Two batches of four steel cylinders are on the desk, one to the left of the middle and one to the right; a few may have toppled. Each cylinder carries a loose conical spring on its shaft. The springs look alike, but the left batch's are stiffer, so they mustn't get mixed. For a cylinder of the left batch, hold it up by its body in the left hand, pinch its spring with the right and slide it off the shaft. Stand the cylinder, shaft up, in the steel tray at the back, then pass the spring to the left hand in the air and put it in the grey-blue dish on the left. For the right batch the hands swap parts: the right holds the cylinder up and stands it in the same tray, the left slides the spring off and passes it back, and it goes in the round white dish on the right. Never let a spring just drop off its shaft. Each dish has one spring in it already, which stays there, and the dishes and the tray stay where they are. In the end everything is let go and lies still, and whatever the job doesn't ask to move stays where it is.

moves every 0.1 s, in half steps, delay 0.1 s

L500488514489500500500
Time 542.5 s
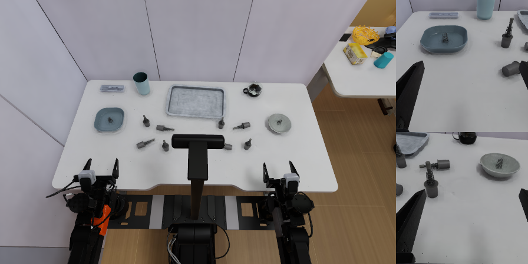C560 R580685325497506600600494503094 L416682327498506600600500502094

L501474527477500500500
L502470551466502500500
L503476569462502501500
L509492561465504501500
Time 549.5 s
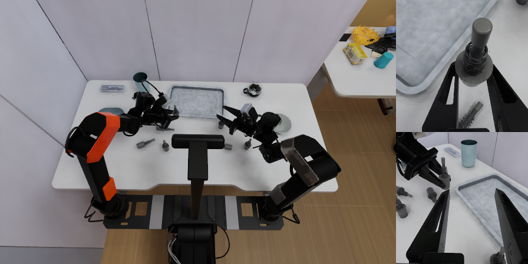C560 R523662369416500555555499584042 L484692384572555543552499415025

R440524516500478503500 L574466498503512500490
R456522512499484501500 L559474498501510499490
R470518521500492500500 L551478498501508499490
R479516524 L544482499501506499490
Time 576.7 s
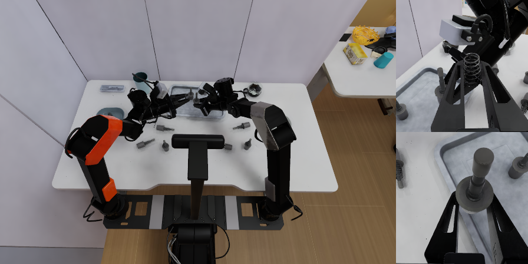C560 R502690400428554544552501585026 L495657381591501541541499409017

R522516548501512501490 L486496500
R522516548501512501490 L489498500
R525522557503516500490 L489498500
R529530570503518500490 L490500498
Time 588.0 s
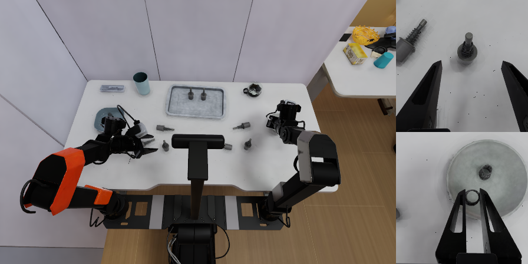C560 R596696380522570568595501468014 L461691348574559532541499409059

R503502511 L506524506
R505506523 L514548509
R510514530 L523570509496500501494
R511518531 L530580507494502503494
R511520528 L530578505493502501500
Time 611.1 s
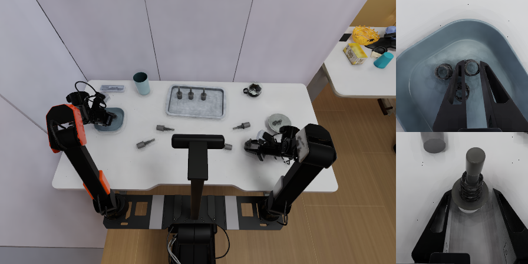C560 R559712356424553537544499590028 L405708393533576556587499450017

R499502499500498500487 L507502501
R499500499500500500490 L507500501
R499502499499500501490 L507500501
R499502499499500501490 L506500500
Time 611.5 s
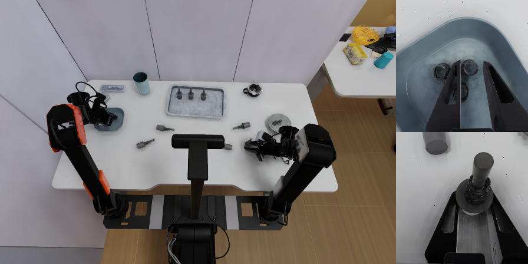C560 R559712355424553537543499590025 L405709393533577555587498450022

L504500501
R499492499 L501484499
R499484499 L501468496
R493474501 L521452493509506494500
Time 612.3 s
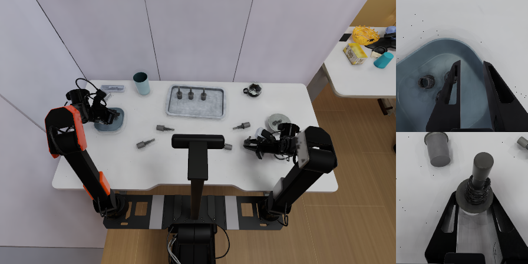C560 R556707356424554536545503589025 L414699391543570557583495444022

R450460524507496499490 L571462481517514486500
R464470518507496499490 L548472486511510492500
R459472518507496501490 L551474486511510492504
R450474524 L561470485514512486500
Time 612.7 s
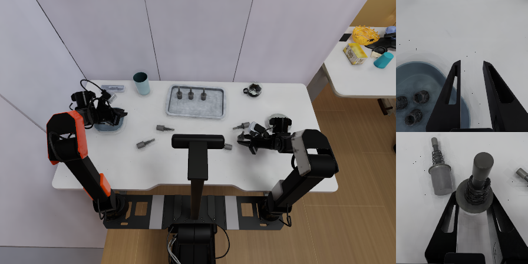C560 R548703360425555537545502589025 L424694389552562559578493438023

R440466528507496501490 L575468480516516485500
R457474519507496501490 L550476485511510492500
R457474519506496503490 L552476485513510490500
R450474524 L562472484514512486500
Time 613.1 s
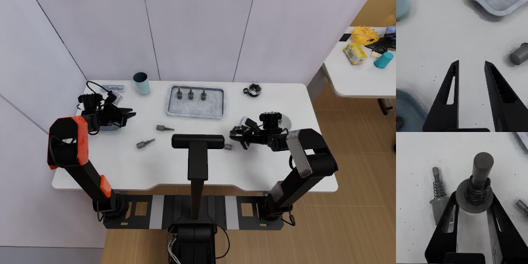C560 R540699363425555537545501589025 L435689387562552559572492432025

R439468529504496501490 L575470480516516485500
R456476521504496501490 L552478485511510492500
R456476521 L551478484513510490505
R450474524 L561474482514512486505
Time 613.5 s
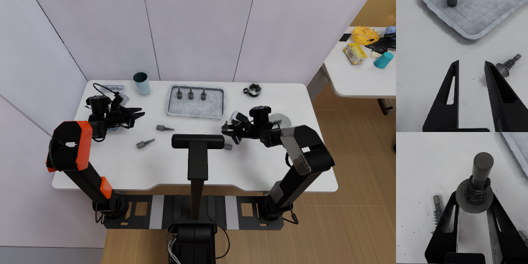C560 R531696368425555537544501590025 L447685384570541558567492426027

R439468526 L574472478516516485500
R456476518 L553482482510512490500
R456476518 L553482482510512490500
R449474522 L562476484513512487500
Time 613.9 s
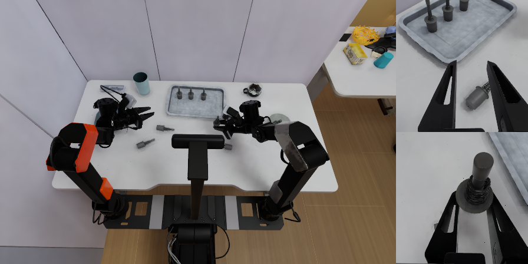C560 R522693372425555537544501590025 L458680381578530556560493420029

R437468528 L574474481516516485500
R456474518 L552488485507512490500
R457476519 L552494488507510490505
R450472524 L564486491510512487505
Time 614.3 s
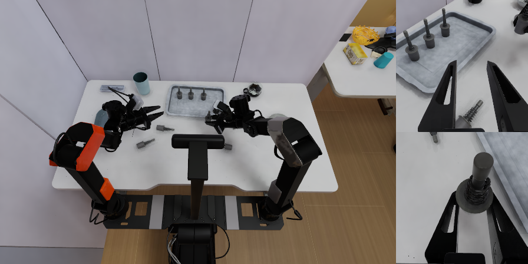C560 R513690376424555536544501590025 L469675379584518552553496416031

R442466526 L572486488511514486500
R456474518 L554496492507510490500
R464476515 L545502498504510493500
R469478514 L540504506503508494500
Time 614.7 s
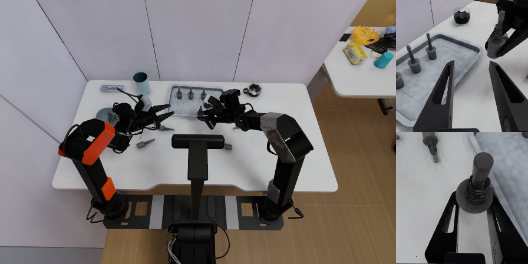C560 R504687380424554536543501590025 L480672377588507546546498411034

R469478514 L537504509503506494500
R473480510 L531502509504504496500
R479482510 L525502506
R483484508 L521502504501502496500
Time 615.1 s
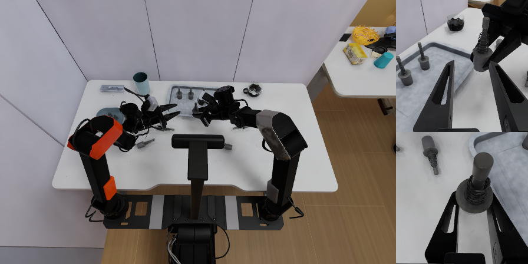C560 R499685382424554536543501590025 L486672379590504544544499410034

R484484507 L518498504
R486484506 L517502506501502499500
R486482506 L516500504503504497500
R487484507 L516498504
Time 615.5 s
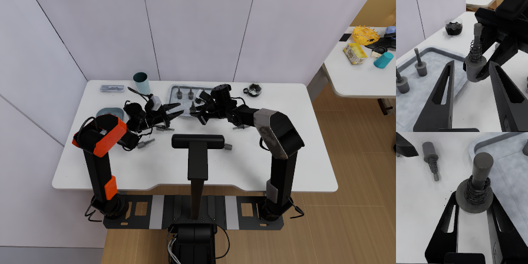C560 R497684383424554536543501590025 L489671380591501542542500409034

R490486504 L511500503
R494488503 L506500500
R497488500
R499488501
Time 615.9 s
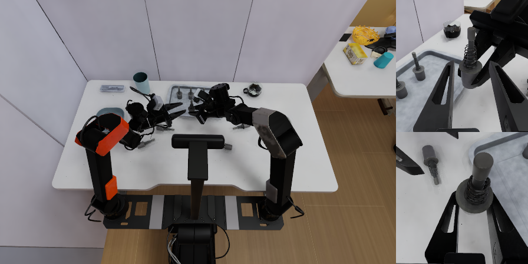C560 R495684383424554536543500590025 L490671380591501541541501409034

R499488501
R499488501
R499490501
R500492500
R500494500
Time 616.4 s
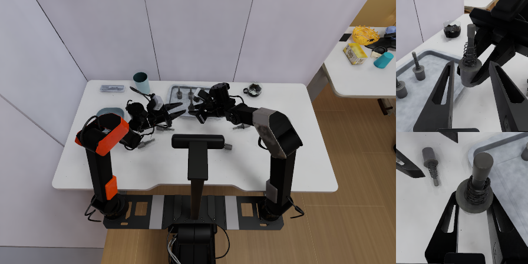C560 R495683384424554536543500590025 L490671380591501542542500409034

hold
hold
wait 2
L514508506
L531516512
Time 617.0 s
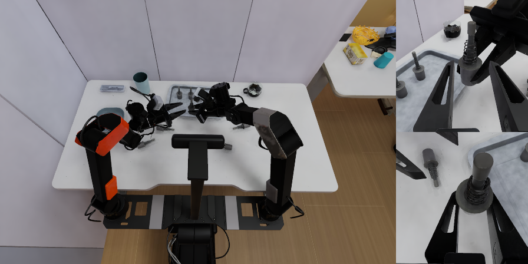C560 R495683384424553537543500590025 L491672381591500542542500409034

L542520515500502500496
L545518515
L535512513500502500495
L527508510
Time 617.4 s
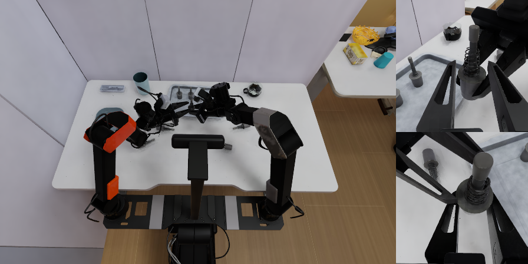C560 R495683384424553537543500590025 L498673383591499542542501409030

L514506506499500501478
L507504501499500501480
L501502499500500500490
L501500499500500500491
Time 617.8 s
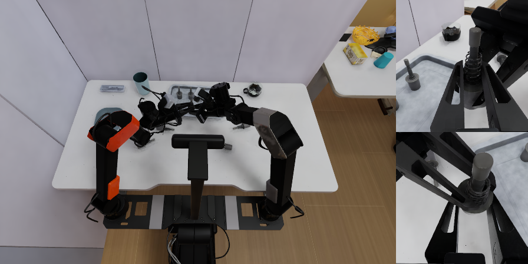C560 R495683384424553537543500590025 L500674384591500542542500409017

L501502499500500500492
L500502500500500500492
L501488499
L501472499
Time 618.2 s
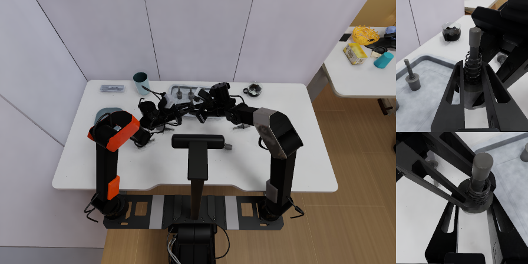C560 R496683384424554537543500590025 L500674384591500542542500409017

L500450497
L500430497
R497502497 L500410497507500496490
R499510496 L500396497510502496490
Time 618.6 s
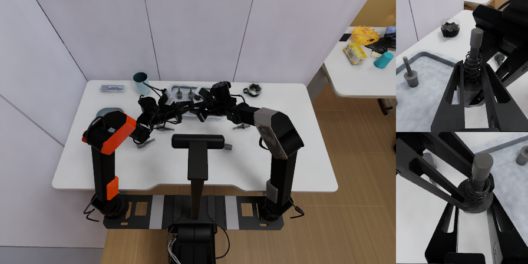C560 R496679385423550539544498590025 L500670385591506542542495409017

R506522509 L490410490511502494490
R514520523 L478436486511500494490
R533516551499508499490 L472466486507498496490
R546506573504516501490 L470484490
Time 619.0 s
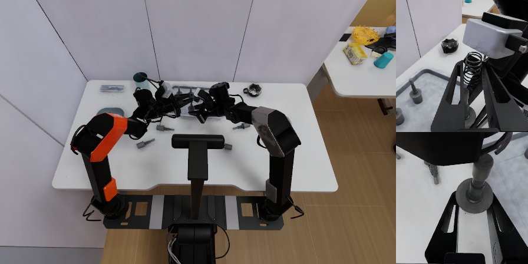C560 R497686386424555534542502591025 L499657382591501541541499409017

R542500566507516501490 L475492494
R542506560504514501490 L479494498
R546510561504516501490 L480492497
R552512567504518501490 L480494497
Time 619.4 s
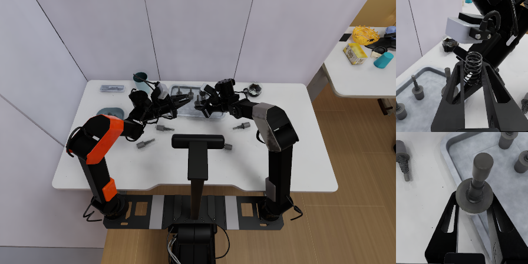C560 R504689397427555541550502587025 L496658381591501541541499409017

R554514567503518500490 L484496498
R556516566504516499490 L486498500
R554512564506516500490 L489498500
R553516563504518501490 L489500500
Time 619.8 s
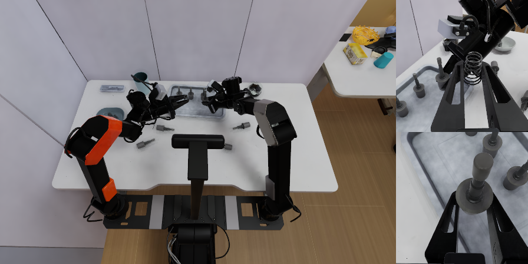C560 R513695407432556547558502582025 L494658381591501541541499409017

R552518564504518501490 L492500500
R553518563506518500490 L490500501
R549526561506518500490 L494502503
R545532560503518500490 L497504503
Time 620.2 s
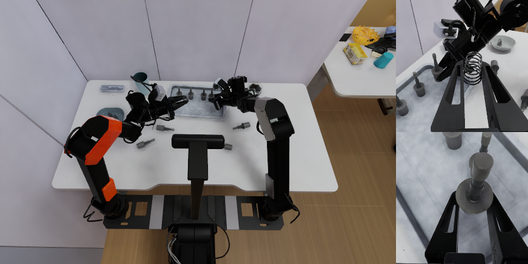C560 R521701417437556553565501576025 L494658380591500541541500409017

R538530550503514500490 L497504503
R526528538503512500490 L500506503
R515524530506512500490 L503508503500496500490
R508516523506508500490 L506512503
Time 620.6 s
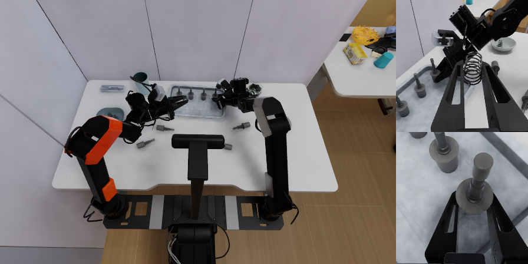C560 R525710423441557557570501571025 L494659381590500543543500410017

R504512516 L508514500
R504500513504502501518 L511516500500496500490
R506494511504502501518 L511520503
R514478500503504500512 L516522499499498501490
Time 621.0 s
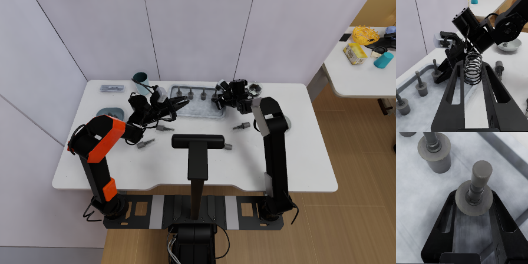C560 R525711424441556558570500571041 L496661381589499545545500411017

R521462493 L516524502499496501490
R527438488501506499500 L516522502
R528424486499508496500 L516522502500496500490
R528422489497508494500 L514520503
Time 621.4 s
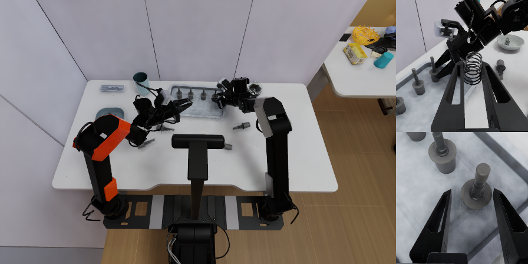C560 R527704420442558557571501570042 L498664382588499548548500412017

R521418493499508496500 L514520500499498501490
R514416494497508494500 L513518502499496501490
R510414496496510496500 L511516503
R504434499500508497500 L510512502
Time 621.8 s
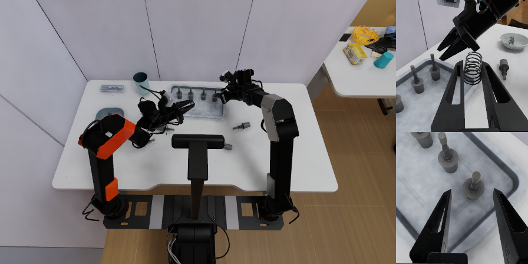C560 R529690417447563557574502567042 L501667382587500550550499413017

R500438489500506497496 L508512503500498500490
R497438475496508496500 L511512503503496500490
R492430469496508493500 L514514503
R493440479500504497500 L511514503500498500490
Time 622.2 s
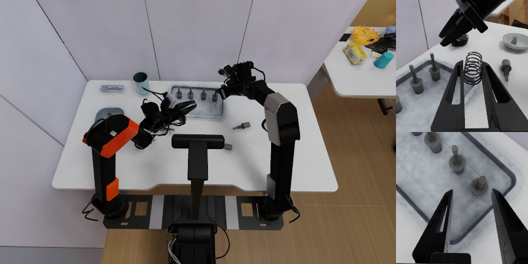C560 R527680412451567556576501565038 L503670383586499551551500414017

R490450470500506497500 L510512504
R491458456496508496500 L513508504500496500490
R481456443494506494500 L514510506
R488460462500506497500 L511506503
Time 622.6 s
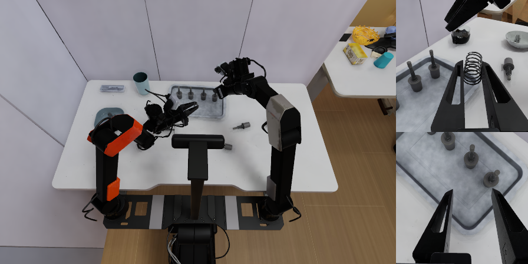C560 R524672404455571555578502562038 L505672384585500553553499415017

R486464460500506497494 L511506506500498500490
R484472449497508494494 L513504507
R475472443494506494500 L515504507500498500490
R481474457 L511504506
